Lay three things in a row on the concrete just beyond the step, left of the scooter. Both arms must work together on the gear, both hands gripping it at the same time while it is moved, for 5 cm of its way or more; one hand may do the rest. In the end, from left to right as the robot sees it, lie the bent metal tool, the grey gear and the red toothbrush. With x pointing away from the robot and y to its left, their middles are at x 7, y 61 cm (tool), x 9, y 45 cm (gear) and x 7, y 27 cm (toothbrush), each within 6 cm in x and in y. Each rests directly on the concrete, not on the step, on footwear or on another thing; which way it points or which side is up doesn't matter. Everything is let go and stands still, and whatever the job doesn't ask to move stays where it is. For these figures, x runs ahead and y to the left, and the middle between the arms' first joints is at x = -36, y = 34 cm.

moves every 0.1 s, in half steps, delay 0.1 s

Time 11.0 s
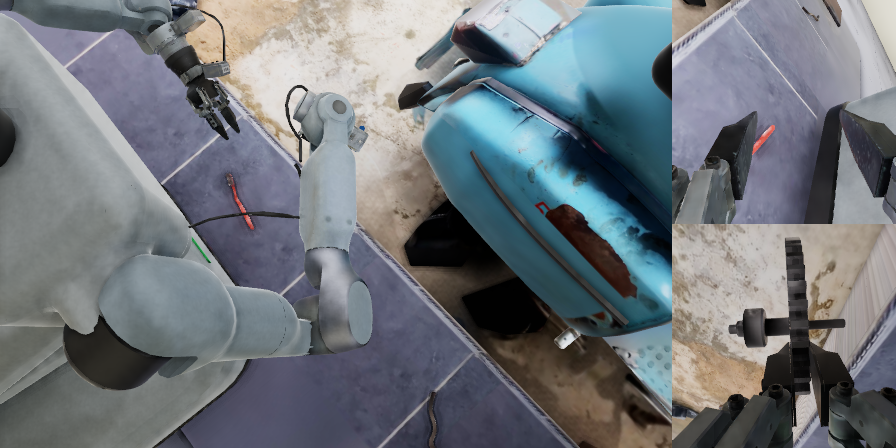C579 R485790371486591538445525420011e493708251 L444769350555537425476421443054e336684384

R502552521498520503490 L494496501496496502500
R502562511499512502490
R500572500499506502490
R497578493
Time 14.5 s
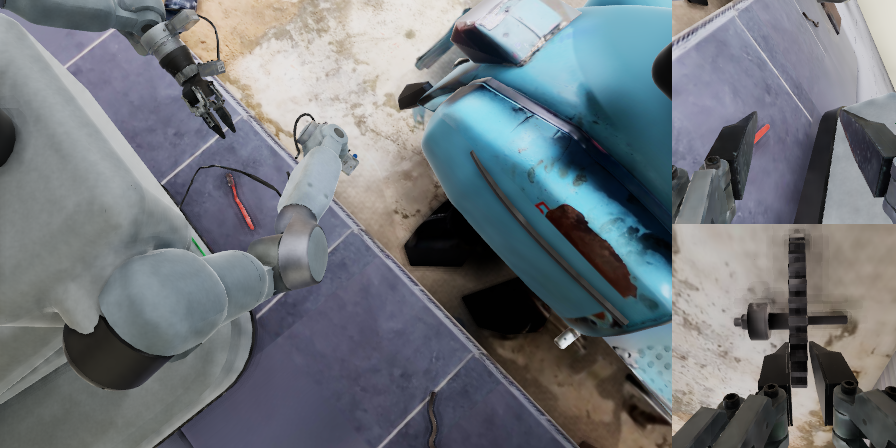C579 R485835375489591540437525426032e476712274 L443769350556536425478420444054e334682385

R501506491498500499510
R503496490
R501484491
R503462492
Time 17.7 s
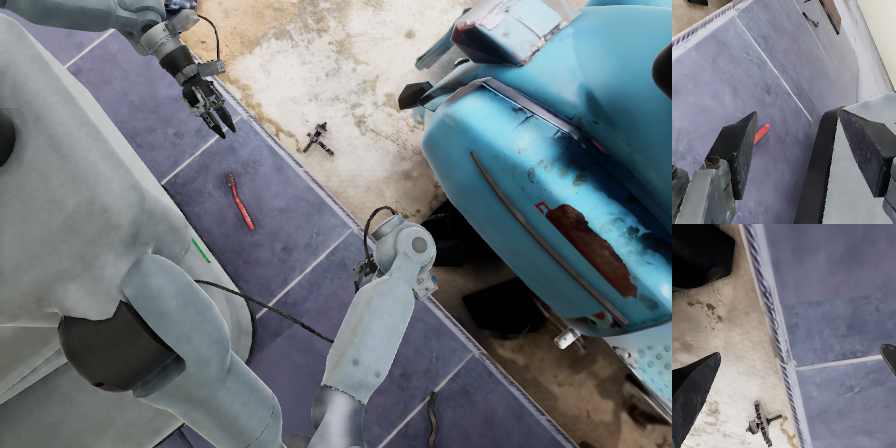C579 R524786284493599509417499444101e489691198 L443769350556536425478420444054e334682385

R526486430487514498500
R523488430487512498500
R526488430487512498500
R524490431487512498500
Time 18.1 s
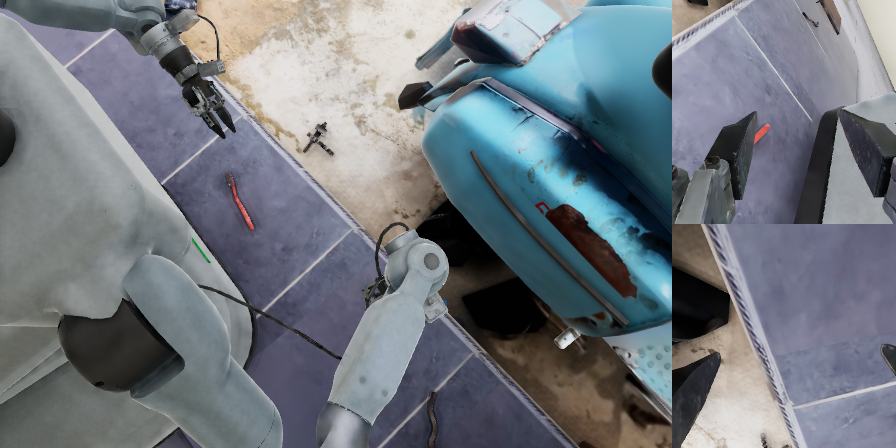C579 R529784271495600500412495452101e490685193 L443769350556536425478420444054e334682385

R524494429487512498500
R525500427487512498500
R525502424485514497500e493488485
R525504424485514497500e492490487
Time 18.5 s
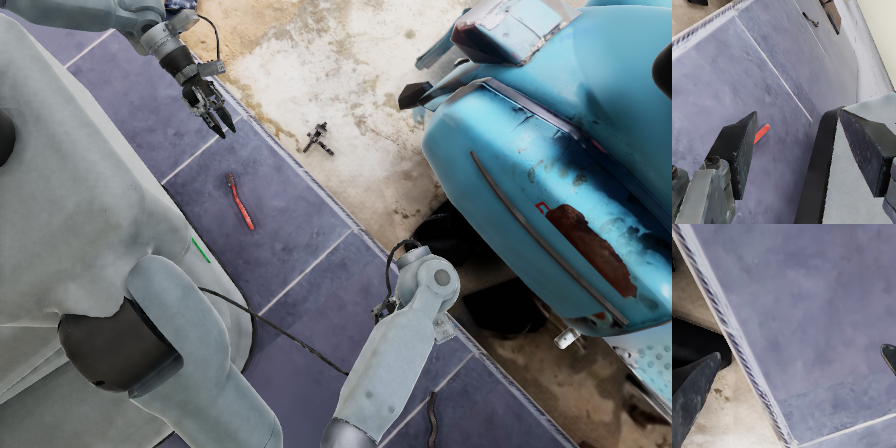C579 R534783257496600491408493460101e490681190 L443769350556536425478420444054e334682385

R526506425487514498500
R529504422485514497500
R527504424485514497500
R526504425486512495500
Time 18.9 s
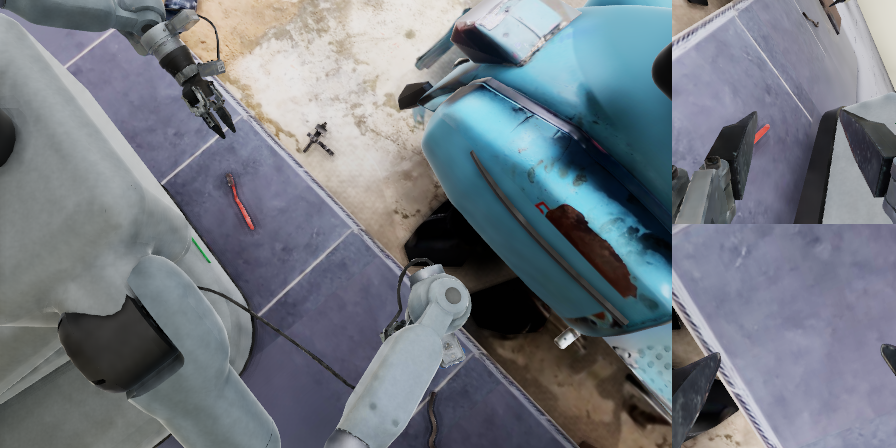C579 R539784243497598483405492469101e490678187 L443769350556536425478420444054e334682385

R527504424486512495500
R529504422486512495500
R529504422486514495500
R529504422485514494500
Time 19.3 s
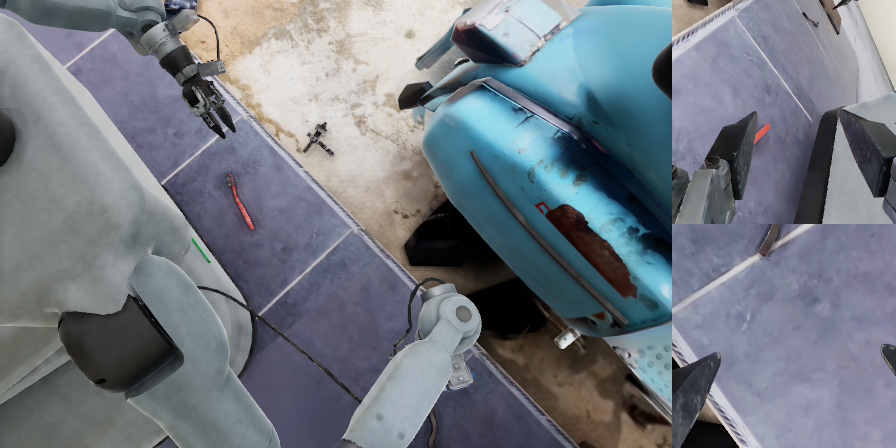C579 R544785229498597474403492478101e490676186 L443769350556536425478420444054e334682385

R527504424485512494500
R526504425487512493500
R526504423487512493500e491502496
R523504426487512493500e491506499
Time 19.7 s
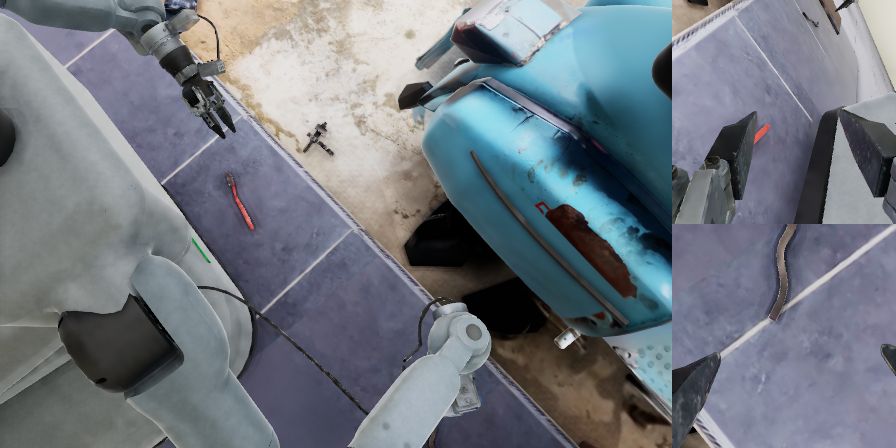C579 R550785214500594465401496487101e490674185 L443769350556536425478420444054e334682385

R517506441489510495500
R514504453491508496500
R507502473494506498500
R509502477496504499500
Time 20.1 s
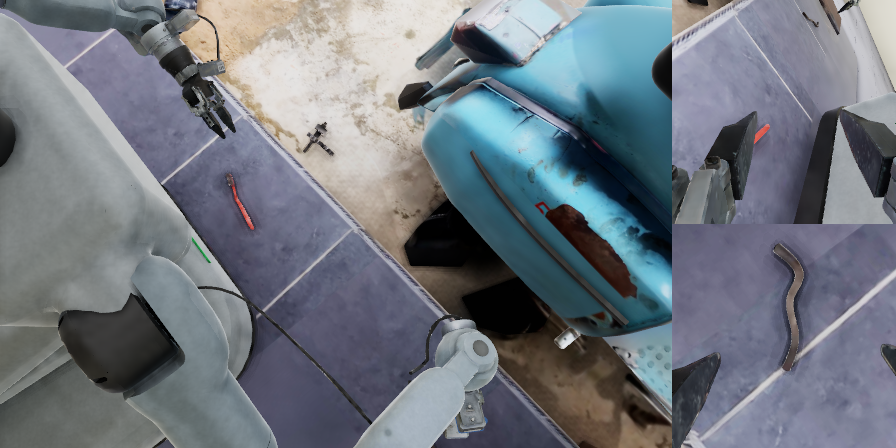C579 R553786205501592460400497492101e489675184 L443769350556536425478420444054e334682385

R509502477497504498500
R509502474495504497500
R505500479
R506500482496502499500
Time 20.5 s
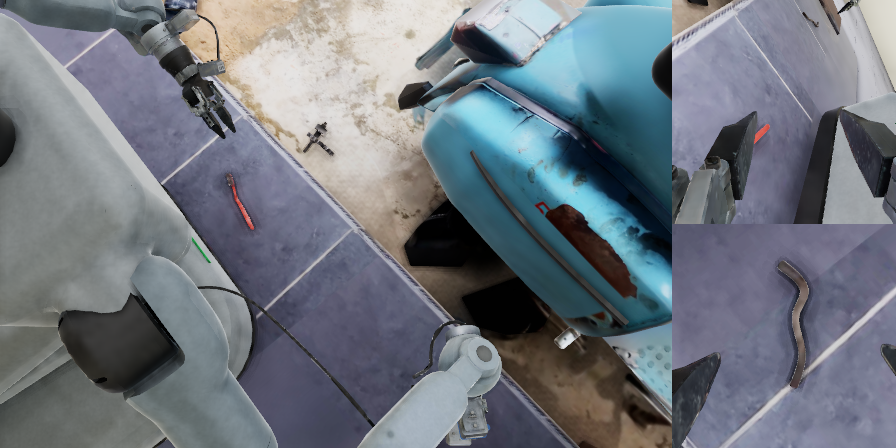C579 R554786202501591458400499494101e489675185 L443769350556536425478420444054e334682385

R505500486
R505500486498502499500
R506500485498504499500
R504500483e493510503
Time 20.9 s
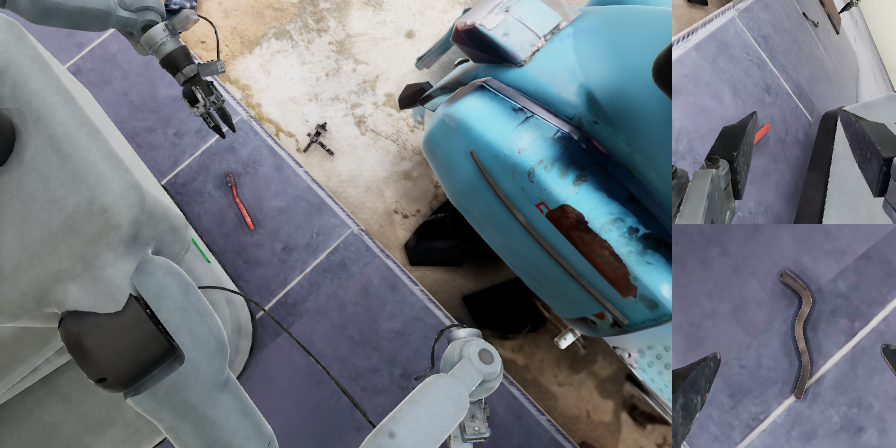C579 R555786199501590457400499496101e489675185 L443769350556536425478420444054e334682385

R504500491e493510503
R500502497
hold
hold
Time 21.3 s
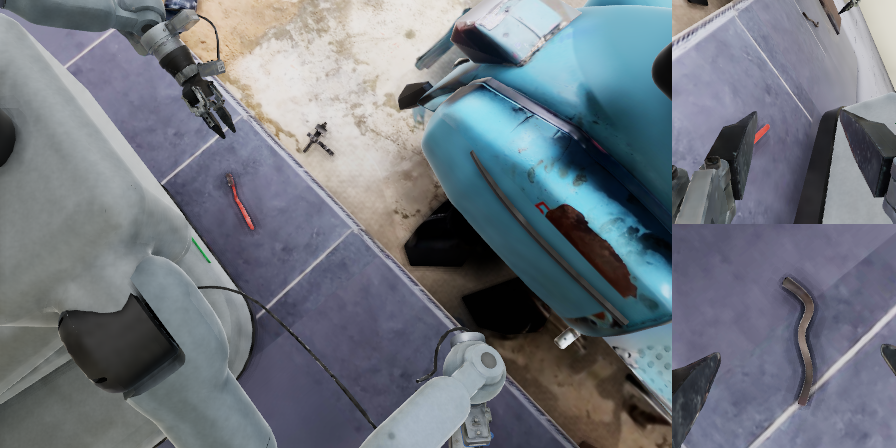C579 R556786198501590456400499497101e488676185 L443769350556536425478420444054e334682385

hold
R498510499498500499474
R497518500498500499474
R492536504500500500460
R494548505498500499467
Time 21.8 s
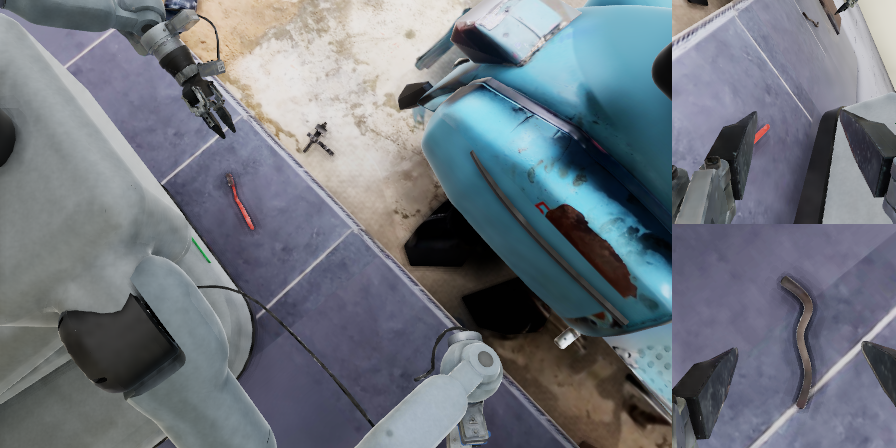C579 R555790198501590456400500497071e488679187 L443769350556536425478420444054e334682385

R491560506499500502468
R493562507500500500481
R497562500498500499491e480554538
R496562499e480554542
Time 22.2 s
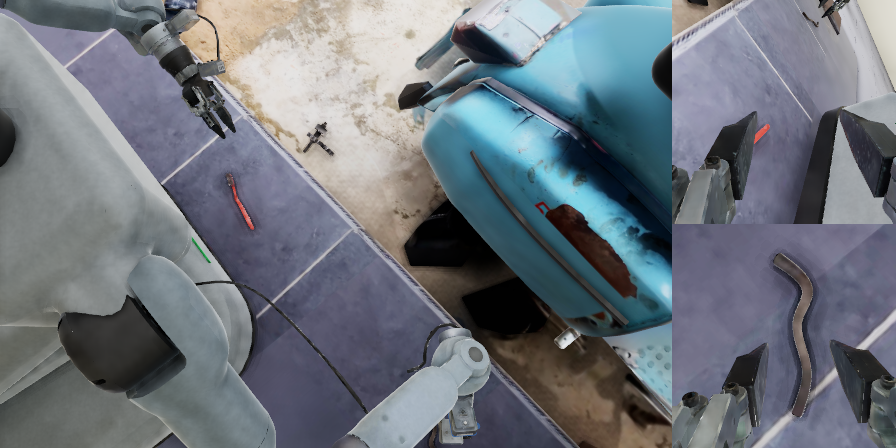C579 R554802199502589455400500495040e486687192 L443769350556536425478420444054e334682385

R496554502
R504540498
R504524498
R500514500
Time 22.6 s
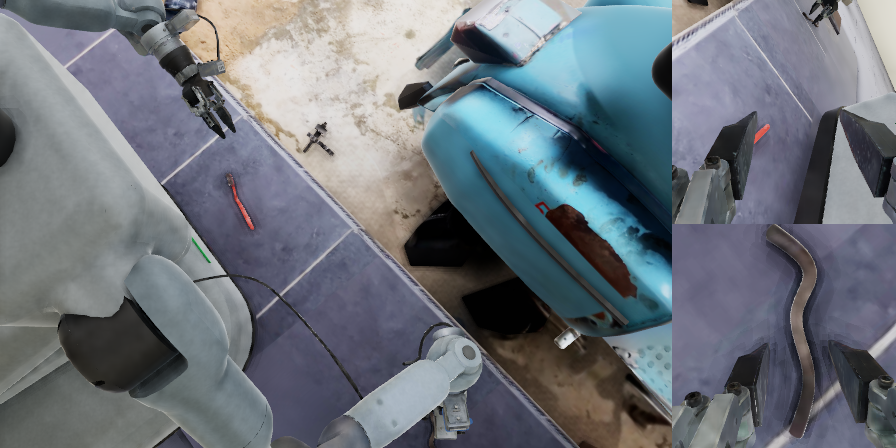C579 R553811199501589455400500496040e484694198 L443769350556536425478420444054e334682385

R503504500500500500460e490514510
R503502502500500500460e489514509
R500502503502502501470
R499502502502500501476
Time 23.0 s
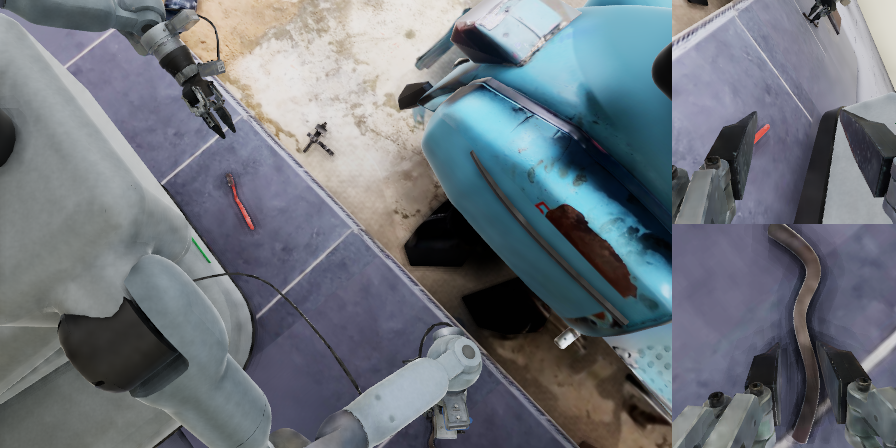C579 R554811199501589455400500496025e483696199 L443769350556536425478420444054e334682385

R497502500500500500476
R497502500500500500476
hold
Re488512506
R497490500e486508500
R497476500
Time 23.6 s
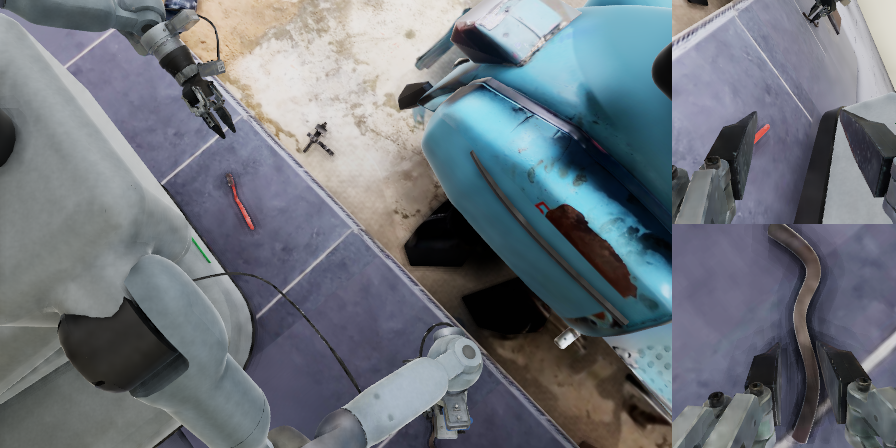C579 R553811199501589455400499496025e482695199 L443769350556536425478420444054e334682385

R503448502
R510426500
R512436501
R508454503e494486481
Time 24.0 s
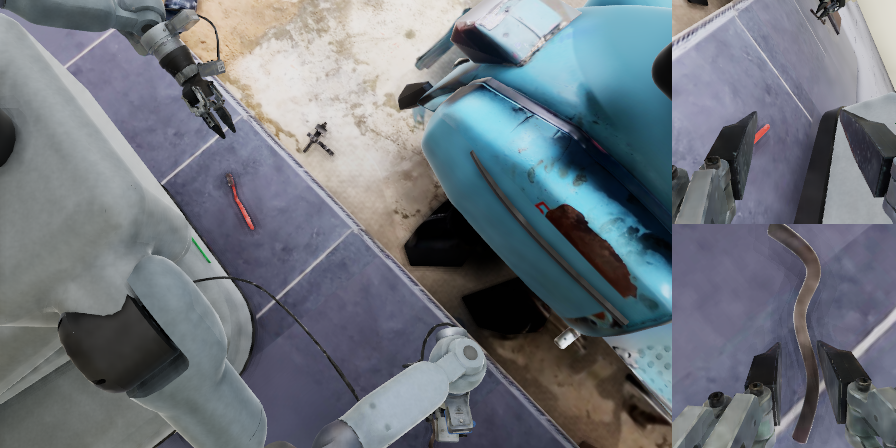C579 R553801199501589455400499496025e481693195 L443769350556536425478420444054e334682385

R505476503e493498493
R506490502
R504496501
R504496501
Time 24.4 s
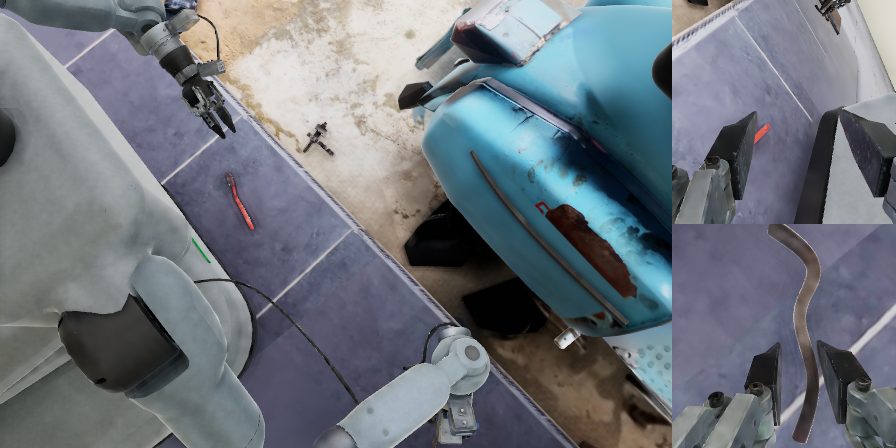C579 R553798199501589455400499496025e480691193 L443769350556536425478420444054e334682385

R506496499
R506496499
R504496501
R503496500
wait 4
R497500508502498501490 L504498498499498502500
R492498514506496502490 L507498497496498502500
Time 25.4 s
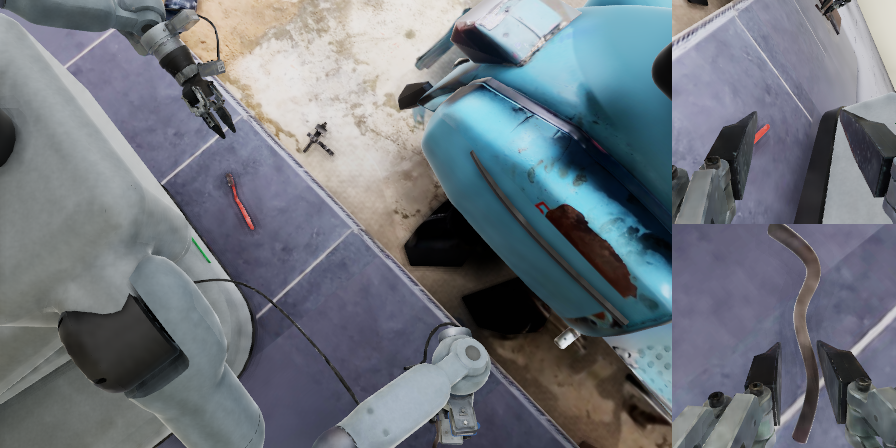C579 R553798199501589455400499496025e480691193 L443769350556536426478420444054e335683385

R484496533511492505490 L512496494490496503500
R480494542516488509490 L517496493487494505500
R474490557519484511490 L521496491484494506500
R470488562521482512490 L524494490483494507500
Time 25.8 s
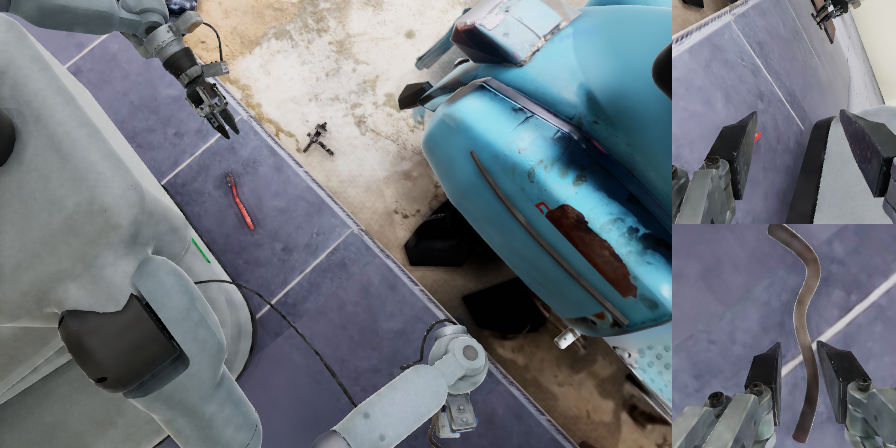C579 R549797207499593464401494488025e478690191 L446768349558532425482415451054e336685384

R466488569523480512490 L527494490481492509500
R467488567523482512490 L527494490480492508500
R468488566522482511490e507474480 L527494490481492506500e519512504
R470488567522480511490e512470479 L527494490481492506500e521508508
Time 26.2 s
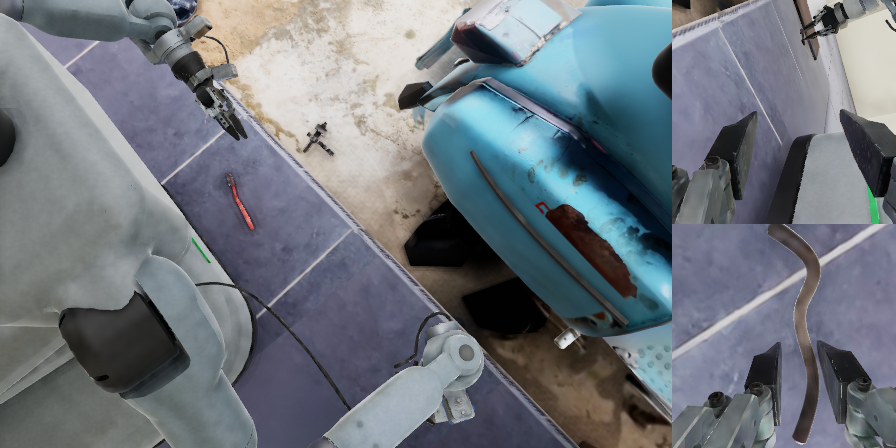C579 R542794222494598480404489473025e476688188 L452766347561524424489408463054e339689382

R469488561523478509490 L524498490481494509500
R464492565524480507490 L525498489481492509500
R466490564524480507490 L527496490481492509500
R466488569524480507490e497492493 L527494490481492509500e520506507
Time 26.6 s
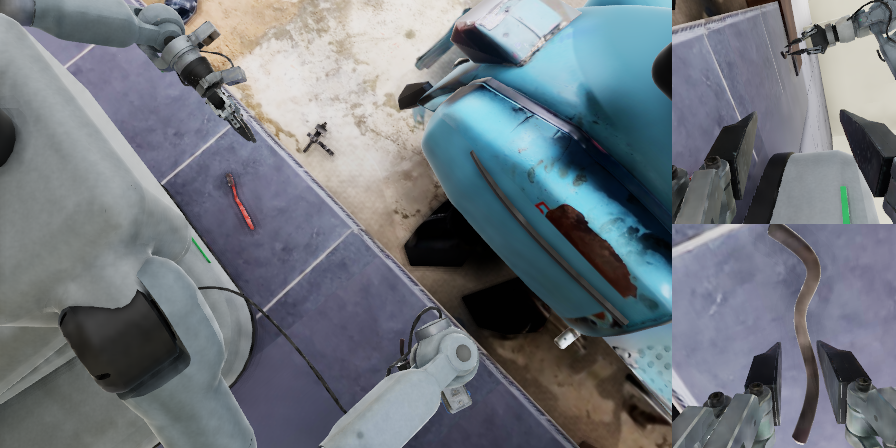C579 R536792234490599495410489457025e477684185 L457764344564517425496403475054e343691383

R466490569524482507490e495496494 L526496491483492507500e522502513
R465490566525480506490 L523498489483494507500
R467490567527480504490 L524498487481494509500
R466488569525482503490 L526496487480494508500
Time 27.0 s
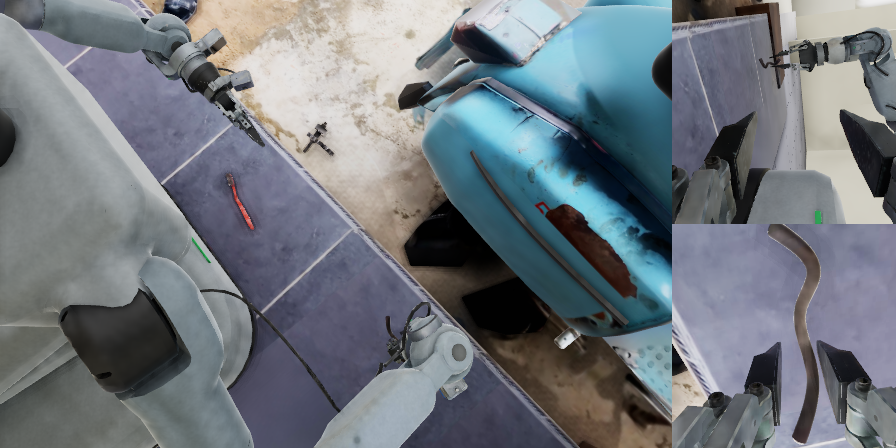C579 R529790248486598511418494443025e475684184 L462763342567511427503401488054e346693383

R466488569525482503490 L527494490480492508500e522504511
R464488570527482504490e473526510 L529494491481492509500e523498519
R466490569528482503490e468532514 L522498486484494508500
R466490569526482501490 L522496486483494507500
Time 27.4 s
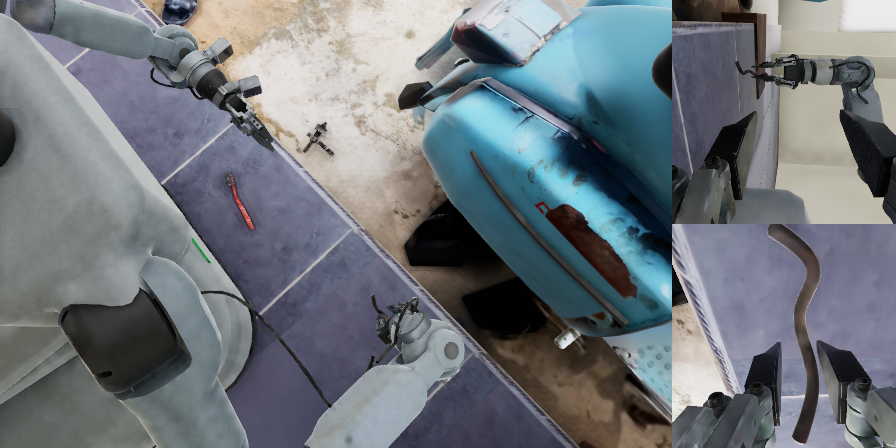C579 R522787261481594527427504432025e472686185 L468761341571504430508400502054e350694384

R467486567526482501490 L525496486480494508500e519506504
R464482570529482501490 L525496489480492508500e522502511
R479488544517490500490e475524514 L514502490491498506500
R478484541517490500490e472524512 L513502489492498504500
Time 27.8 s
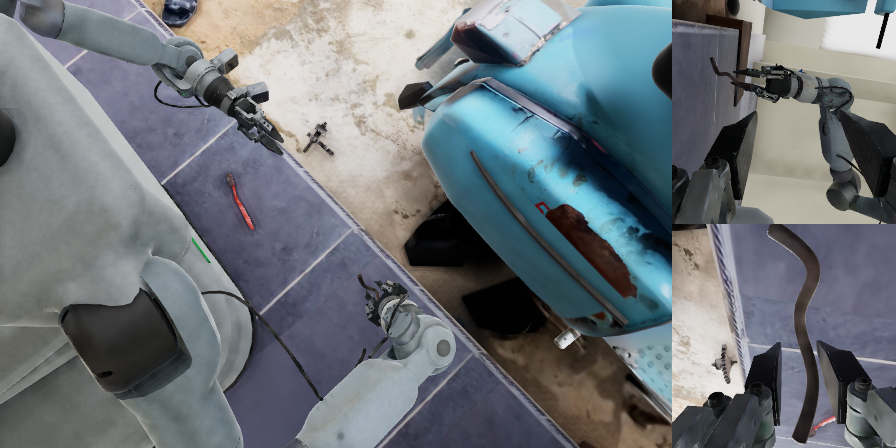C579 R516785272477589539435515425025e468690186 L473760338574499433512402515054e353696384

R475474556524488497490 L520496492487494505500
R482476546521490498490 L516496492487496505500e520496517
R476474544521490498490 L513498492487496505500e523490523
R474466553525488496490 L516500492488496506500
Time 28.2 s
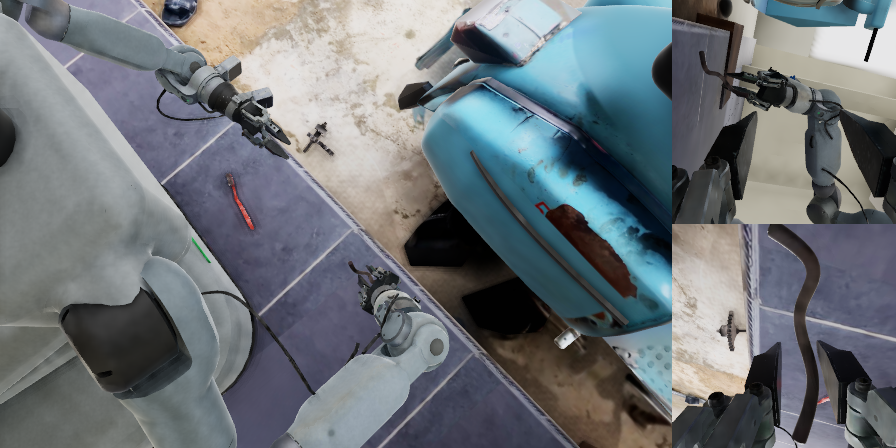C579 R512779282475582551443530423025e464692187 L477759337577495436515404525054e355696385

R475468549521488498490 L514500488489496505500
R476466547522488496490 L515496489488496503500
R475460556528488495490 L518496488485496507500e524496515
R475466549524490497490 L516498492488496506500e527492521
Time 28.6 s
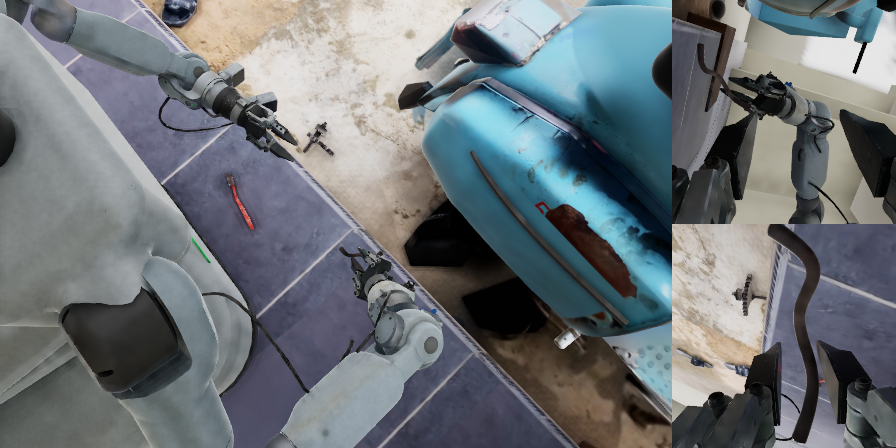C579 R507773291472575560451543424025e463692187 L480758336580492440517408534054e358697385

R476466547523490495490 L514498488489498505500
R473460555527488493490e518482486 L518496488487496505500
R475466549523490495490e544460473 L515496489488496503500
R471472541521488495490 L511498491489496505500e522496513
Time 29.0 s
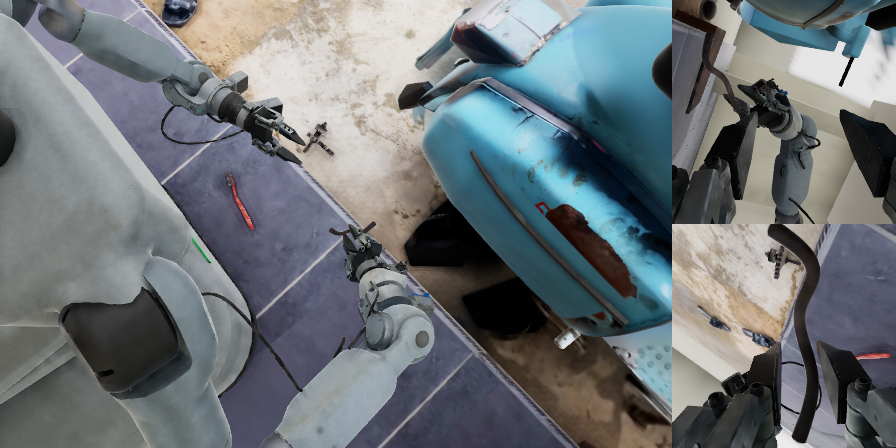C579 R504765301471565570458557430025e465690186 L483757334581490443519411542054e361696387

R465468549525488493490 L513498492489496505500e526492519
R469470544521488495490 L510496490493500503500
R467470543521488495490e565456495 L507498493494500501500
R472468546523490492490e556466501 L506498495496500502500
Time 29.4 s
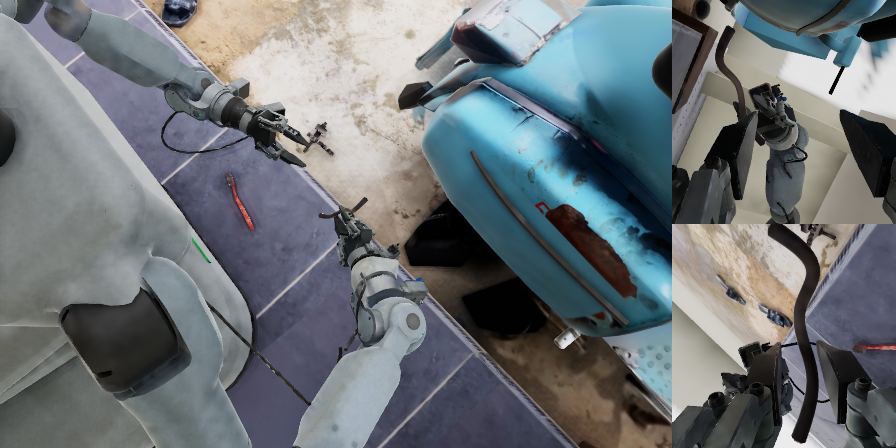C579 R499759310469554578466570438025e477680182 L485757333583489445520414547054e365696389

R473470542522492493490 L505498496496498502500e520492514
R481482526512496497490 L502498497e523488519
R488484521511496498490e525490506 L499500494
R490482525512496497490e529488508
